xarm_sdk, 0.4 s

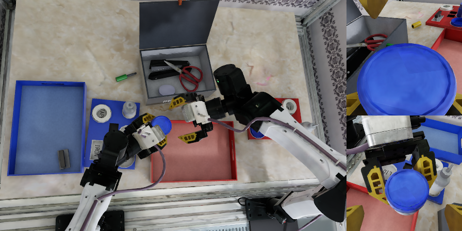R 280 55 182, -19 84 -51, 96 27 9, 79. L 274 103 121, 52 -79 -34, -85 -52 -10, 56. Camera 153 202 860, 20 -19 -96, -5 -98 19
right.set_servo_cartesian([280.4, 55.1, 182.4, 169.8, -58.7, 114.6])
right.set_gripper_position(718)
left.set_servo_cartesian([274.1, 103.2, 120.9, -163.7, -69.5, -73.8])
left.set_gripper_position(515)

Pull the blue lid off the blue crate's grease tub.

right.set_servo_cartesian([279.5, 70.4, 174.1, 168.8, -59.7, 115.5])
right.set_gripper_position(721)
left.set_servo_cartesian([273.2, 104.1, 118.3, -164.8, -69.2, -72.8])
left.set_gripper_position(140)
